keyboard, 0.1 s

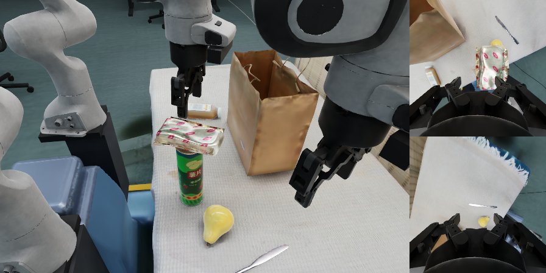R 176 318 256, -1 100 -1, -82 -1 -57, 85. L -33 354 522, -1 100 -1, -31 -1 -95, 85. Camera 636, 0 65 76, 100 0 0

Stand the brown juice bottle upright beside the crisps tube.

L> f3 w29 q1 j1
